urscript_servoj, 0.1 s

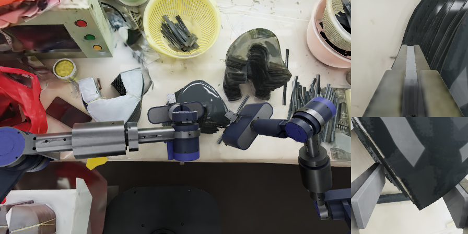R joints 123 -66 -96 -104 41 108 -14, 478 -243 91, 27 31 -91, 76 -65 1, 44. L joints 6 101 8 -57 -69 84 -95, 526 -49 99, 32 11 -94, 14 -99 -7, 0. Camera 308 -52 845, 25 -2 -97, -3 -100 2
servoj([2.1473, -1.1546, -1.6792, -1.8105, 0.7232, 1.8803, -0.2434]) # right
rq_move(131) # right
servoj([0.1109, 1.7669, 0.1311, -0.9999, -1.2024, 1.4746, -1.6561]) # left
rq_move(255) # left

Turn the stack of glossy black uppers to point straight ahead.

servoj([2.1365, -1.1685, -1.6786, -1.8361, 0.7024, 1.8876, -0.2005]) # right
rq_move(136) # right
servoj([0.1049, 1.7815, 0.1415, -0.9682, -1.2130, 1.4622, -1.6255]) # left
